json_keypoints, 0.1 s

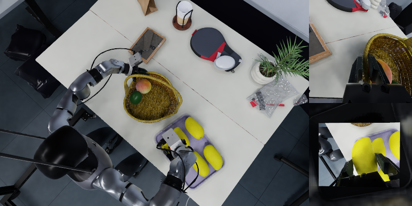R 253 -213 123, 7 41 -91, 97 -24 -3, 58. L 444 91 75, 56 -64 -53, -51 -77 39, 11. Camera 146 -216 1075, 20 18 -96, 65 -76 0
{"right": {"points": [244.7, -262.3, 231.6, 215.3, -203.5, 123.9, 291.0, -221.8, 121.4]}, "left": {"points": [377.4, 168.0, 138.7, 436.3, 79.2, 81.3, 452.3, 103.4, 69.0]}}

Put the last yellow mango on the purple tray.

{"right": {"points": [240.2, -292.5, 223.4, 220.0, -246.5, 112.7, 257.5, -255.8, 108.8]}, "left": {"points": [377.4, 168.0, 138.7, 439.2, 83.5, 79.1, 449.4, 98.9, 71.3]}}
